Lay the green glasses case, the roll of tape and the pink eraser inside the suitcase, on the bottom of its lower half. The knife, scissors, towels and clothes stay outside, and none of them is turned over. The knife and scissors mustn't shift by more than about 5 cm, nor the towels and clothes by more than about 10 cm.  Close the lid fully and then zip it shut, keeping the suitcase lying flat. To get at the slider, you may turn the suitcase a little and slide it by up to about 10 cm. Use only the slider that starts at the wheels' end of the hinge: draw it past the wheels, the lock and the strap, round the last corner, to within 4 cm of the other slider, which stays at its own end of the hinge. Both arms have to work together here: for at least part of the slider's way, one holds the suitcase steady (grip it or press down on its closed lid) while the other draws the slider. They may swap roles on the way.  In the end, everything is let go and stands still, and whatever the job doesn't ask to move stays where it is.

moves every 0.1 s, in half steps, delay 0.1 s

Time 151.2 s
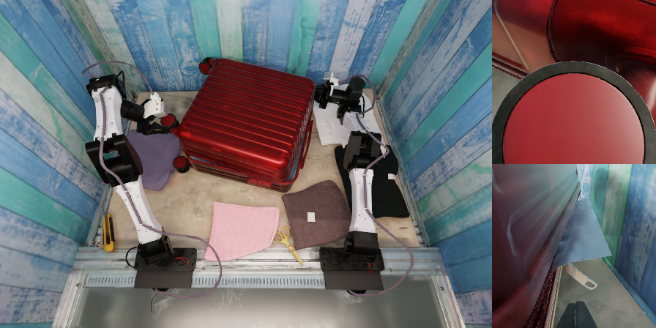C560 R556702452404499528528498596000 L429688399566574513509510401054

R471566505486498501500 L502500493
R476566502486498501500 L502500493
R477568500486498501500 L502500493
R479568499483498501500 L502500493
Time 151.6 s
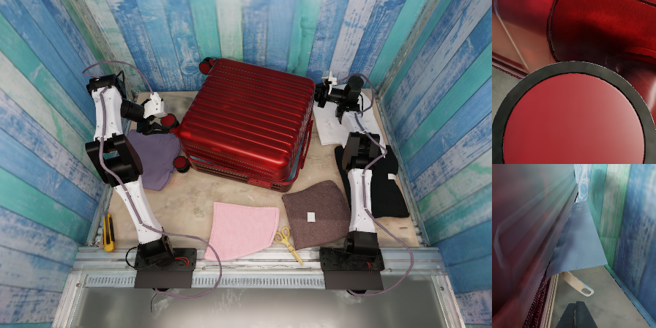C560 R555701453404499529529497596000 L429688399566574513509510401054

R478568498483496501500 L502500493
R478568498483496501500 L502498493
R479566496486496501500 L501498492
R479562493486496501500 L502498493
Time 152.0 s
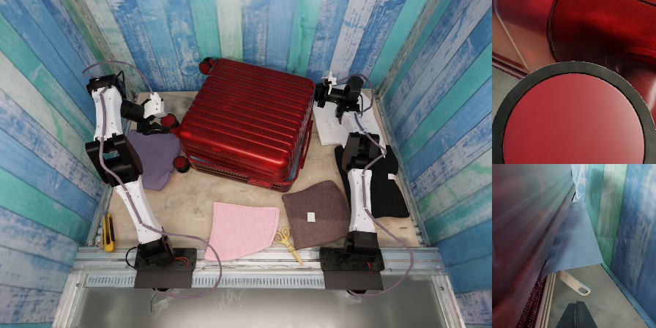C560 R555702454405499530530497595000 L429688399566574513509510401054

R480558491486494501500 L502498493
R478558489486492501500 L504498492
R478558489486492501500 L504498492
R478556489486492501500 L502500493
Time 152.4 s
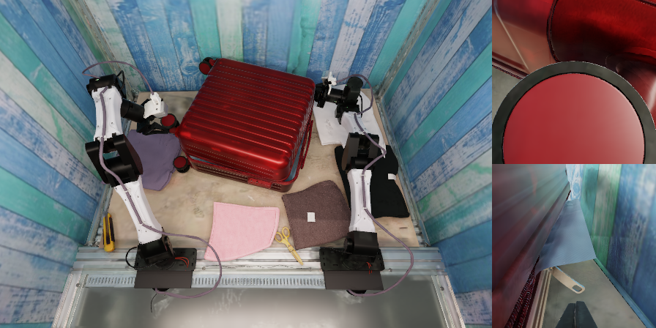C560 R555702455405498532532497595000 L429688399566574513509510401054

R479556486484492500500 L502498493
R479556486484492500500 L501500492
R479556486484492500500 L502500493
R479556486483492501500 L504500492
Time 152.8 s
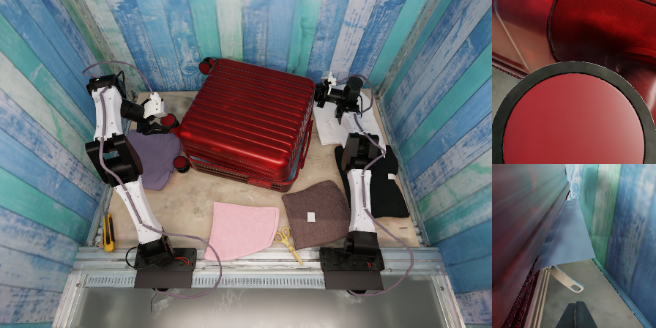C560 R555703455405498532532496595000 L429688399566574513509510401054

R479556486483492501500 L504500492
R479556486483492501500 L501498492
R479556486483492501500 L502498493
R479556486483492501500 L502500493
R479556486483492501500 L502498493
R479556486483492501500 L502500493
R479556486483492501500 L502498493
R479556486483492501500 L502498493
R494528492473498504500 L504500492
R509502495465506508500 L502500493
R517496492453506512500 L502500493
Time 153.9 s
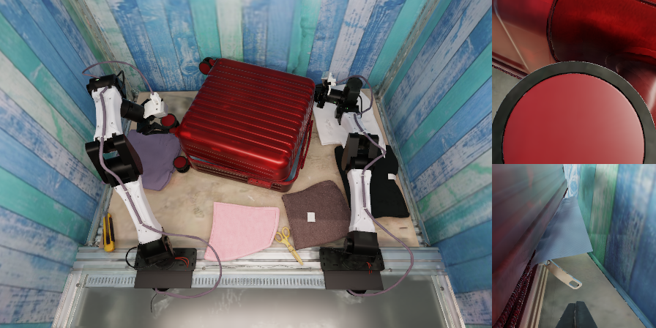C560 R556706455406499533533501594000 L429688399566574513509510401054

R521462488456504515500 L504498492
R534416491464502516500 L502498493
R541412490465502518500 L502500493
R548414490464504519500 L502498493
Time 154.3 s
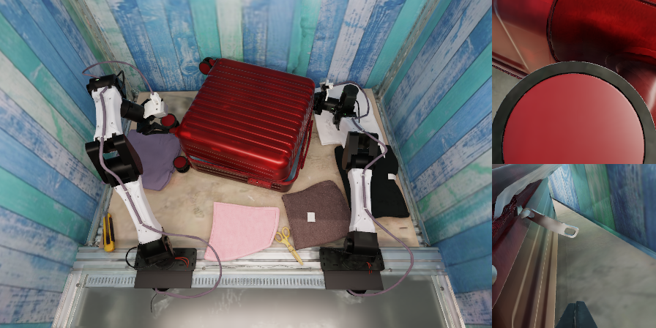C560 R555714454407503536535531588000 L429688399566574513509510401054

R554416487464504519500 L504500492
R560410488467506519500 L504500492
R564404490469506519500 L502500493
R560402488471506518500 L502498493
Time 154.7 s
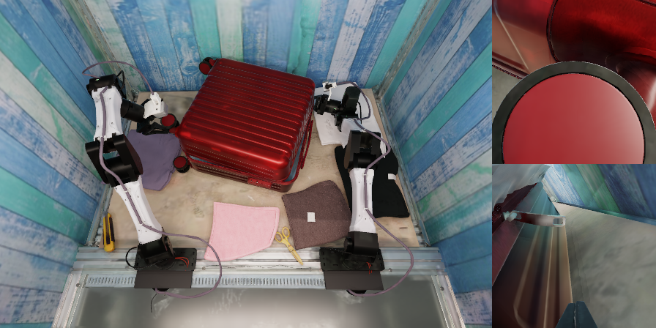C560 R558716453407504538533558575000 L429688399566574513509510401054

R556402486472504520500 L502500493
R553404483472504520514 L501500492
R552408481474504519508 L501500492
R548408480474504519521 L504500492
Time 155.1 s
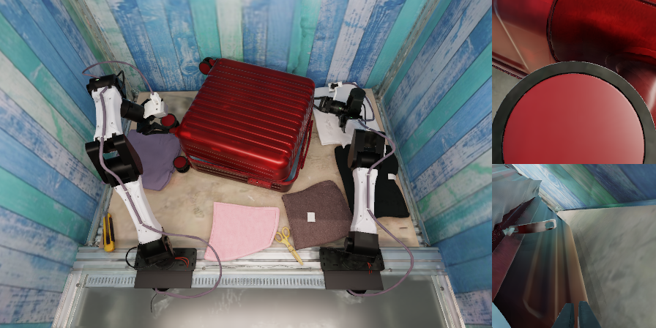C560 R563716452408504540528578556006 L429688399566574513509510401054

R545406479474504519514 L504498492
R541406480474504519527 L502500493
R539410481472504520518 L502500493
R535410482475506520527 L504500492
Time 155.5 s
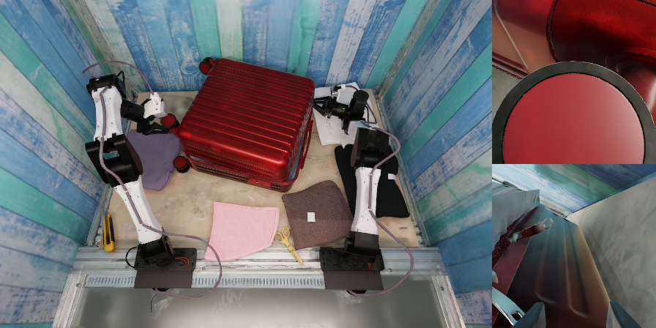C560 R565716449409504542520592534036 L429688399566574513509510401054

R532408482475506520518 L504500492
R531408481475506520523 L502500493
R532412482474508521514 L502500493
R532416485474508521508 L502498493
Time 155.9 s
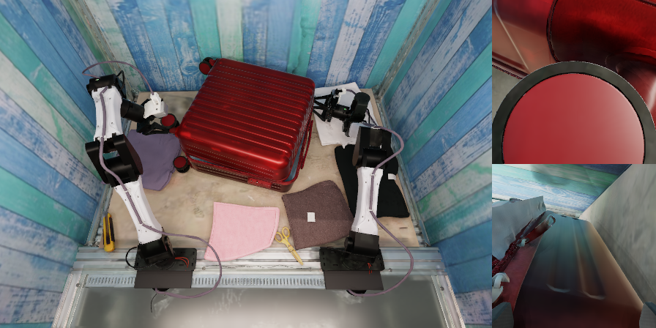C560 R566715447409504542510599512068 L429688399566574513509510401054

R530422483471510521500 L502498493
R531420491486508514500 L502498493
R532416495499508508500 L501500492
R533420499510506502500 L504500492
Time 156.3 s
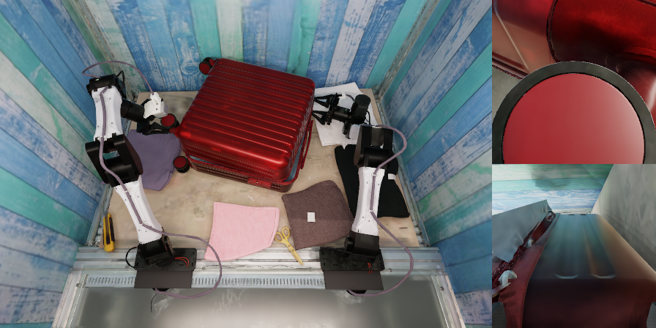C560 R565715444410504543500600491072 L429688399566574513509510401054

R533422499516506500500 L502498493
R533422499517506499500 L502498493
R533422499519506498500 L502500493
R530426502519506498500 L504500492
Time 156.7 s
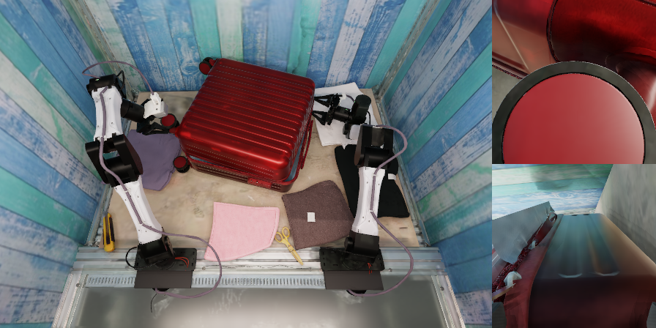C560 R566714444410503544497599488072 L429688399566574513509510401054

R520434502517504496500 L504498492
R506456501513500497500 L501498492
R497484500 L501500492
R494508499 L502500493
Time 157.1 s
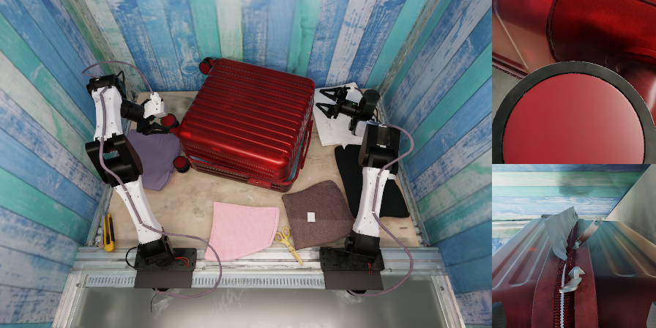C560 R570704444411500546499600497072 L429688399566574513509510401054

R494514499 L502498493
R494514499 L502498493
R494514499 L501500492
R497514500 L502500493
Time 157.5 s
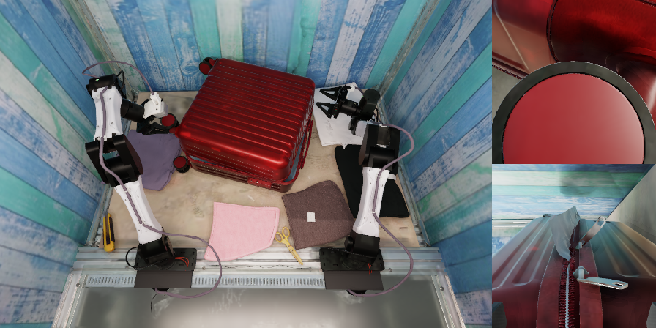C560 R570703444411500546499600498072 L429688399566574513509510401054

R497514500 L502500493
R500514500 L502500493
R500512500 L502500493
R500512500 L502500493
R498512501 L502500493
R498512501 L502498493
R501512502 L502498493
R501510502 L504500492
R501510502 L502500490
R500508500 L502500493
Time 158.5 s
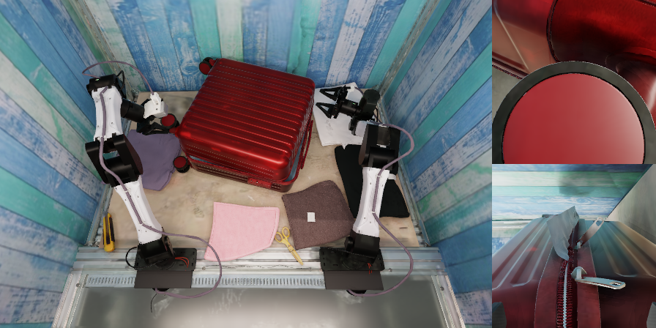C560 R570704444411500546499600497072 L429688399566574513509510401054

L504498492
L504498492
L501500492
L502500493
R491496508 L504498492
R483496511 L502500493
R480494513 L502500493
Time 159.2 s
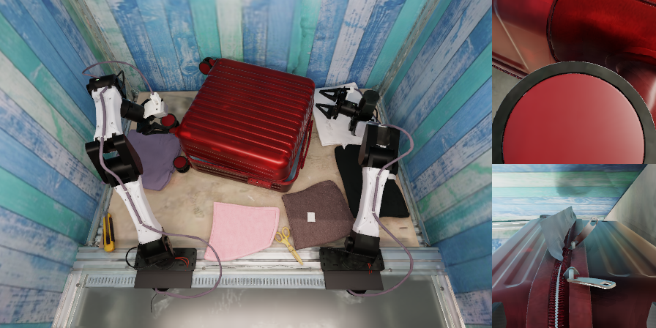C560 R570705445411501546498600496072 L429688399566574513509510401054

R479496512 L502498493
R479498512 L502498493
R480498513 L502500493
R480498516 L502500493
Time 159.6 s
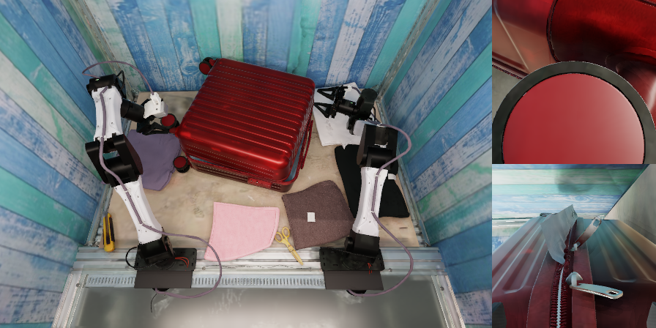C560 R568705446411501545499600496072 L429688399566574513509510401054

R480498516 L501500492
R480496516 L504500492
R484498513 L504500492
R490498510 L501500492
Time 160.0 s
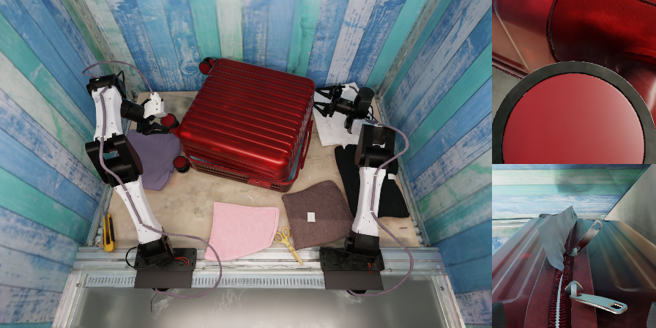C560 R566705447410501544498600495072 L429688399566574513509510401054

R495498509 L504498492
R496498508 L502500493
R496498508 L502500493
R495498507 L501500492
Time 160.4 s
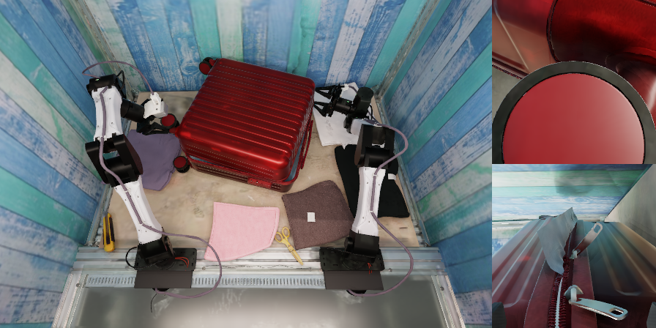C560 R565705447411501545498600495072 L429688399566574513509510401054

R495498504 L502500493
L504498492
L502498493
L504500492
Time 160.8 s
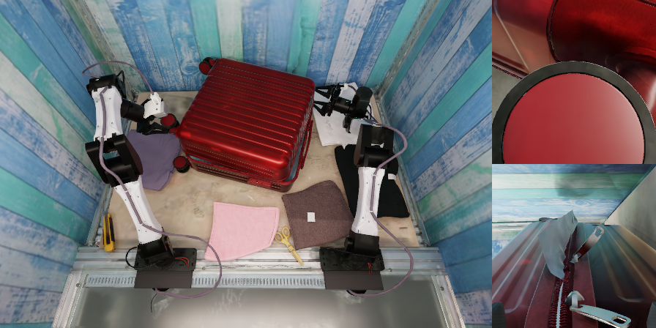C560 R565704448411501546499600496072 L429688399566574513509510401054

L502498493
L501500492
L502498493
L504498492
L502500493
L502500493
L502498493
L502498493
L502498493
L502500493
L502500493
L502498493
L502498493
L501500492
L502500493
R499498498500500500488 L502498493
R496498498500500500488 L501500492
R499498498500500500484 L504500492
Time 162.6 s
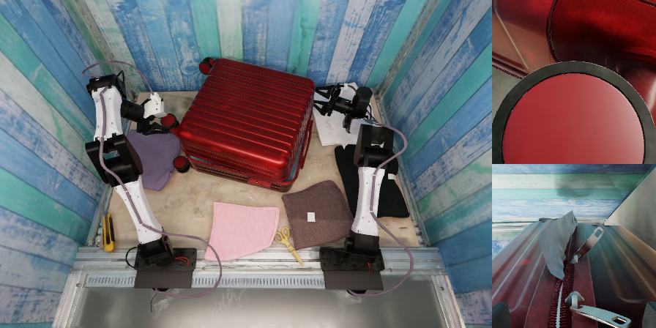C560 R565704448411501546499600496064 L429688399566574513509510401054

R502498499500500500490 L504500492
R504498499500500500484 L501500492
R509498498500500500489 L502498493
R512498498500498500483 L502500493
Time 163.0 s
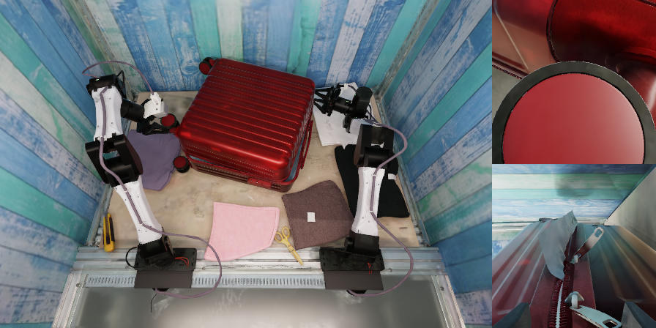C560 R565704448411501546499600496044 L429688399566574513509510401054

R512498498500498500488 L502498493
R509498498500498500481 L502498493
R512500498500498500487 L504500492
R513502497498498501488 L502500493
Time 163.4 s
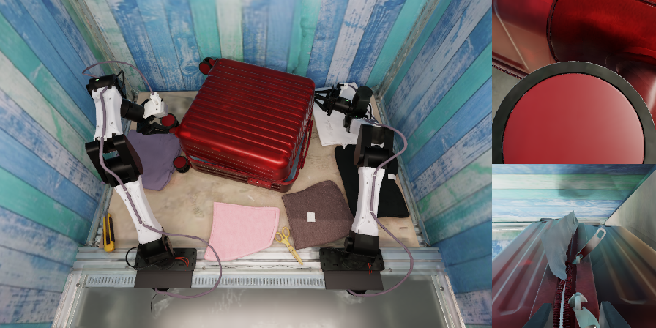C560 R565704448411501546499600497021 L429688399566574513509510401054

R513502497498498501494 L502500493
R513504497497498500493 L504500492
R513502497497498500495 L502498493
R510502497 L502500493
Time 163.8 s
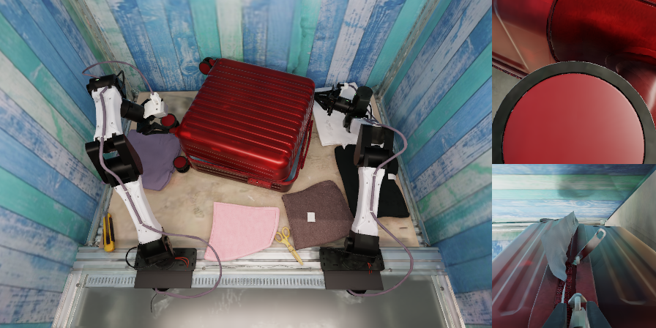C560 R565704448411501546499600496010 L429688399566574513509510401054

R510500497 L502498493
R510500497 L502500493
R510500497500500500491 L501498492
R510500497500500500491 L501500492
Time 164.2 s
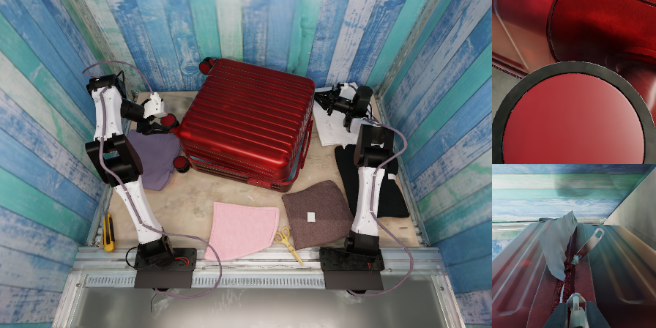C560 R565704448411501545499600496009 L429688399566574513509510401054

R509500498500500500492 L502498493
R509500498 L502500493
R507500497 L502498493
R509500498 L502498493
R506500498 L501500492
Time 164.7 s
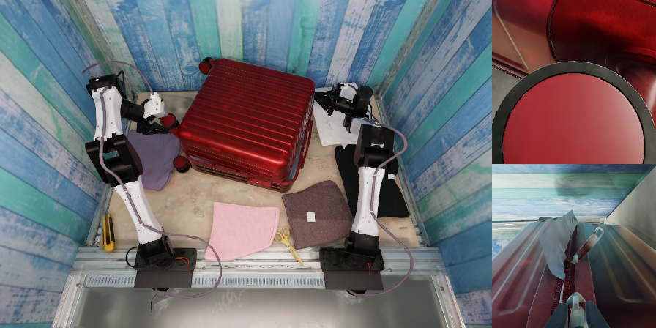C560 R565704448411501545499600496009 L429688399566574513509510401054

R504500499 L502498493
R504500499 L502498493
R504500499 L502498493
L501500492
L502498493
L504500492
L502498493
L502500493
L502500493
L504500492
L502498493
L502500493
L502500493
L501500492
L501498492
L504500492
L504500492
L502500493
L502498493
L502498493
L502500493
L504500492
L502500493
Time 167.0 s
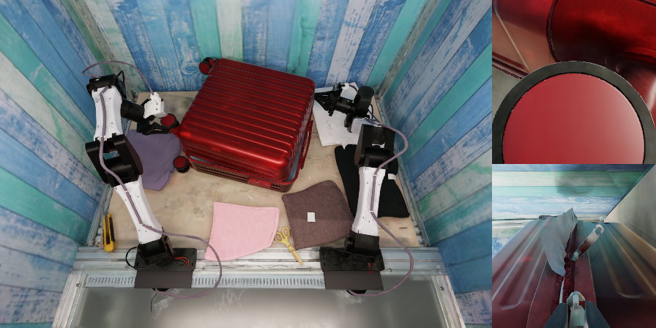C560 R566704448410501544499600496009 L429688399566574513509510401054

R497500505 L501498492
R493500508 L504498492
R493500508500502500514 L504498492
R493500508 L504500492
R492500506 L501500492
R478500505500498500490 L502500493
R458500503500494500490 L504500492
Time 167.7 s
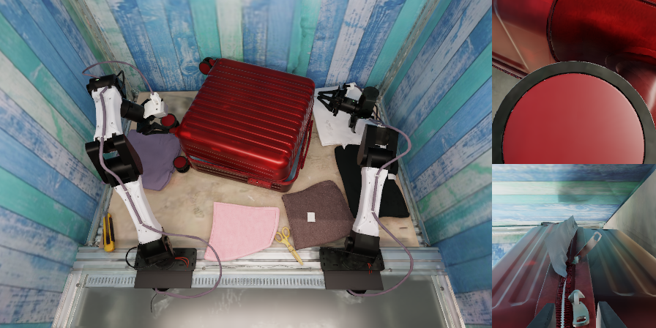C560 R571704448412501548499600496019 L429688399566574513509510401054

R458500503500494500494 L504498492
R463500502 L502500493
R477500503 L502498493
R494500505 L502500493
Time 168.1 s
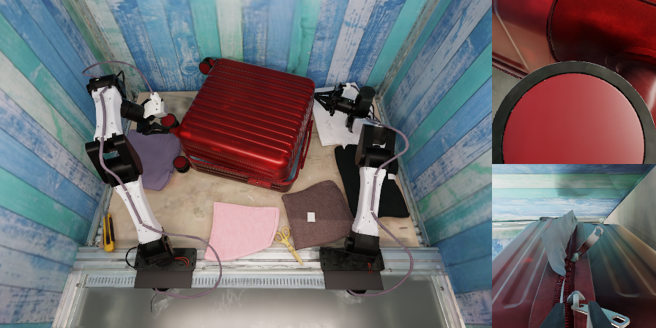C560 R566704448411501545499600496012 L429688399566574513509510401054

R508500507 L502500493
R511500507 L501500492
R507500505 L501500492
R505504503 L502500493
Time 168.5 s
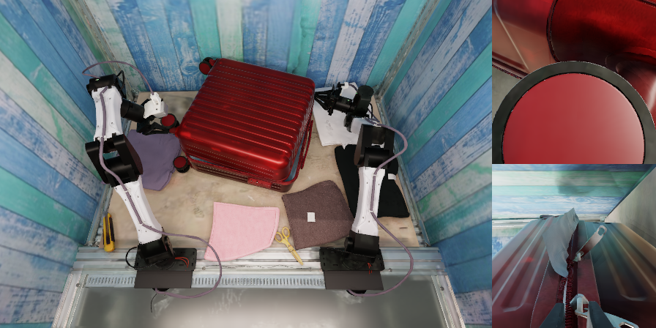C560 R565704448410501544499600497012 L429688399566574513509510401054

R506506501 L502498493
R510504500 L502500493
R513500497 L502500493
R515498496 L502498493
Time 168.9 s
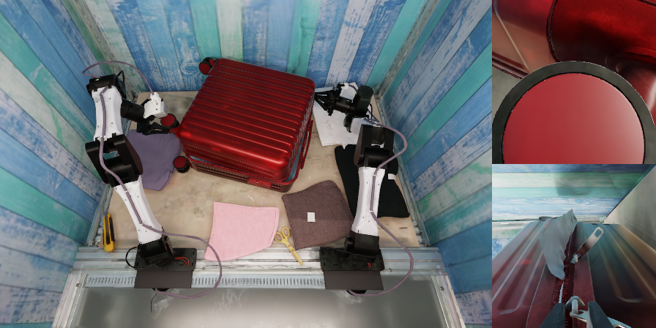C560 R565704448411501545499600496012 L429688399566574513509510401054

R519498495 L502498493
R521498494 L501498492
R519498495 L502500493
R515498493 L502500493
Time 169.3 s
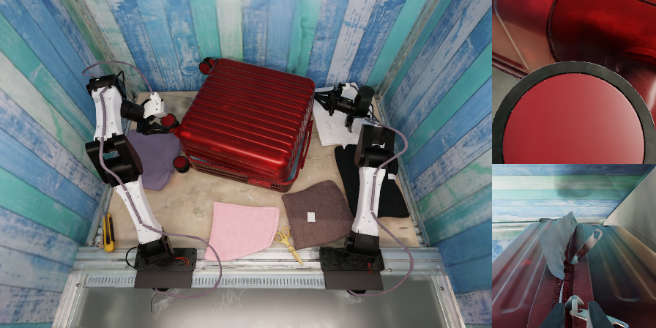C560 R567704448411501546499600496012 L429688399566574513509510401054

R512498493 L502498493
R509498492 L502498493
R508498494 L502500493
R508498494 L502500493
R508498494 L501498492
R508498494 L502500493
R508498494 L504500492
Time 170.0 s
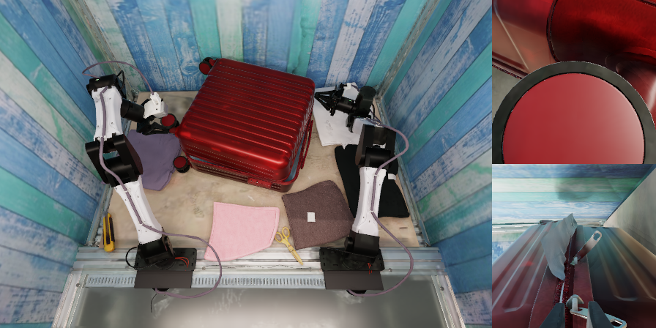C560 R568704449411501546499600496012 L429688399566574513509510401054

R502498493 L502498493
R498498494 L502498493
R495498494 L502500493
R495498494 L502498493
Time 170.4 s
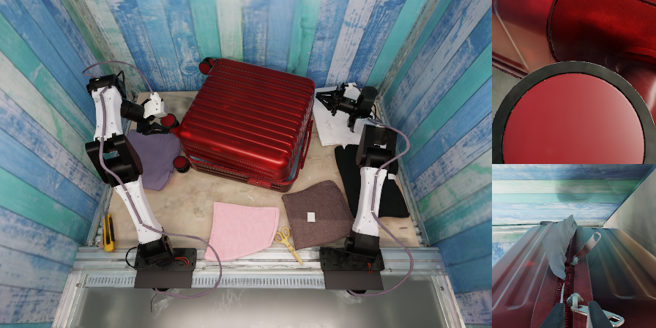C560 R569704448411501546499600496012 L429688399566574513509510401054

R496498495 L502498493
R497498497 L501500492
L502498493
L501498492
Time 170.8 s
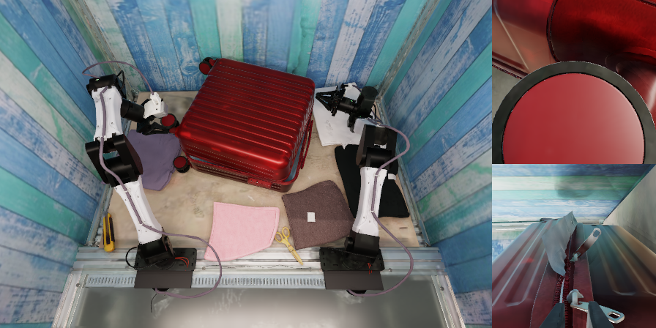C560 R569704448411501545499600496012 L429688399566574513509510401054

L504498492
L502500493
L501500492
L504498492
L504500492
L502500493
L502500493
L502498493
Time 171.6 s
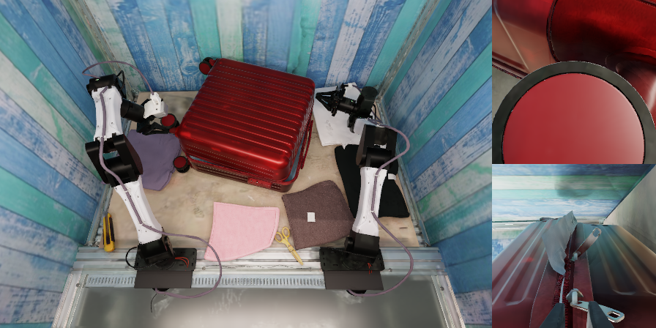C560 R569705448411501545499600496012 L429688399566574513509510401054

L502498493
L501500492
R503496497 L502500493
R509496495 L504500492
R513496494500500500506 L502500493
R513492494500500500506 L504500492
R515488496503500500531 L502498493
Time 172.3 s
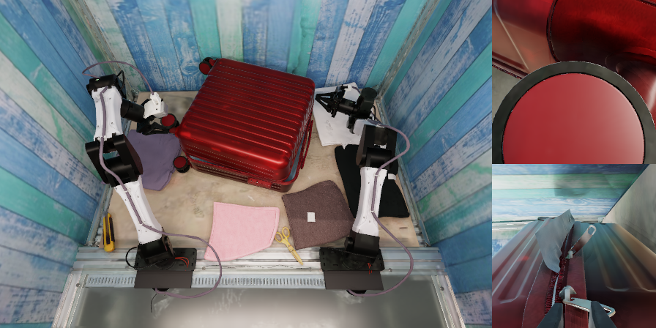C560 R569706447411501545499600495015 L429688399566574513509510401054

R513488497503502500528 L502500493
R510486500503500500514 L502498493
R507488499 L504498492
R507486499 L502500493
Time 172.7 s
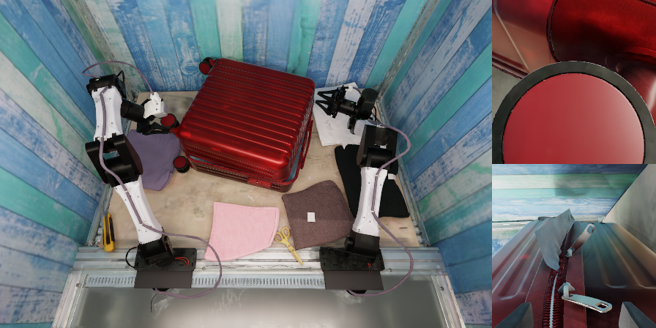C560 R570706447411501545498600495044 L429688399566574513509510401054

R508486501 L501498492
R506486501504502499528 L502498493
R504488502504502499528 L504500492
R501488502503500497515 L502498493
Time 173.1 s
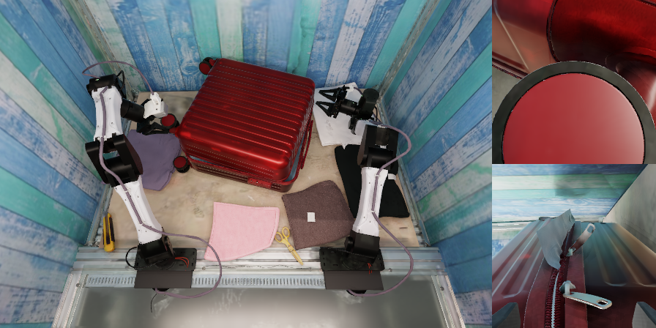C560 R571706447411501545498600495064 L429688399566574513509510401054

R498490501 L501500492
R498490501 L502500493
R498490501 L504500492
R491488502 L502500493
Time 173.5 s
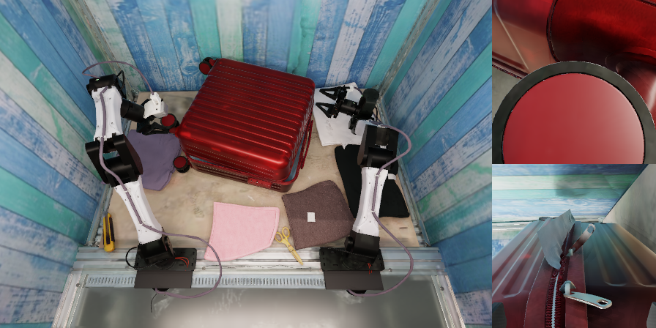C560 R571706447411501545498600495072 L429688399566574513509510401054

R485488504 L502500493
R483492504 L501498492
R481496505 L502498493
R479498506 L502498493
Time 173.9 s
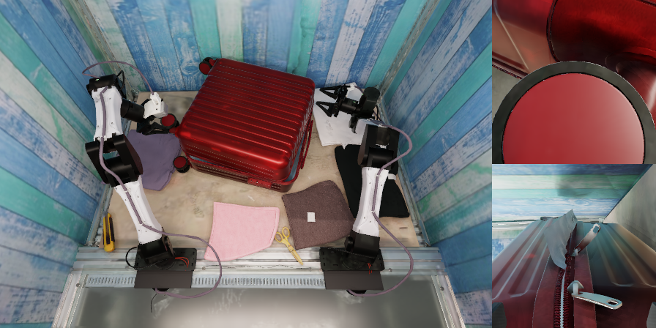C560 R571704447411501545499600496072 L429688399566574513509510401054

R475498507 L502500493
R471498508 L502500493
R469496509 L502498493
R475496507 L502500493
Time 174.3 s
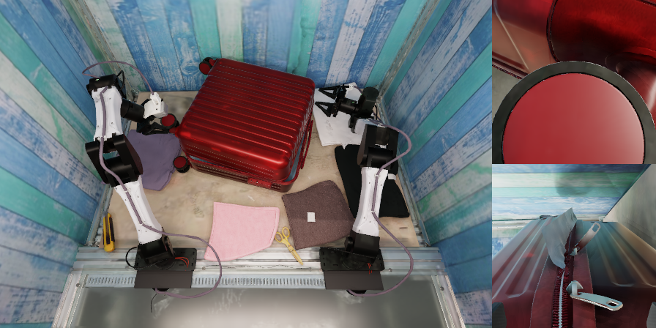C560 R569705447410501544499600495072 L429688399566574513509510401054

R482496509 L504500492
R488496510 L502500493
R489496509 L501500492
R489496509 L501498492
R489496509 L502498493
R489498509 L502500493
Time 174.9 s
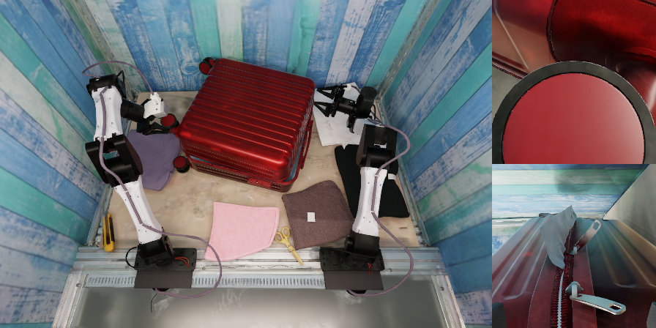C560 R568704447410501544499600495072 L429688399566574513509510401054

R491498508 L502500493
R497500505 L504500492
L502498493
L502500493
